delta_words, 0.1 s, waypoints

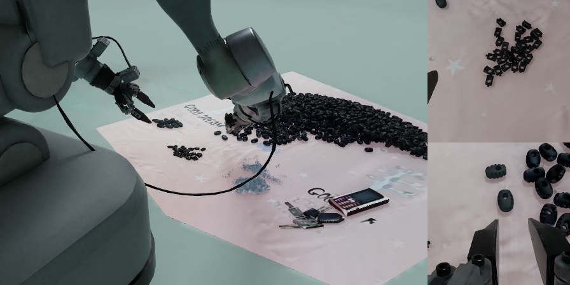R 47 662 1308, -23 71 66, 94 -1 34, 23. L -173 593 1273, 75 66 1, 1 1 -100, 101. Camera 711, 0 47 88, 100 1 0

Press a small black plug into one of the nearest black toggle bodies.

R left 3 down 7 away 5 tipnear 1 ccw 2 close 1 L right 3 down 7 near 1 cw 2 tipleft 1
